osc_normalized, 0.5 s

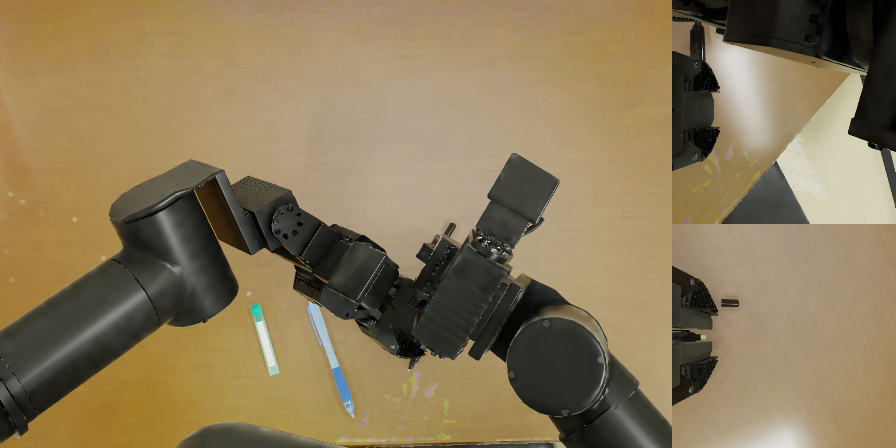R 308 -141 18, 26 -16 -95, -55 -84 -1, 11. L 234 -92 23, -42 -66 -63, -83 55 -2, 0. Camera 168 3 1019, 18 0 -98, -2 -100 0

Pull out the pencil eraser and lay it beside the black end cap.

[0.014, -0.001, 0.007, 0.002, -0.009, 0.000, 1.00, 0.002, -0.004, 0.000, 0.002, 0.006, 0.002, 1.00]
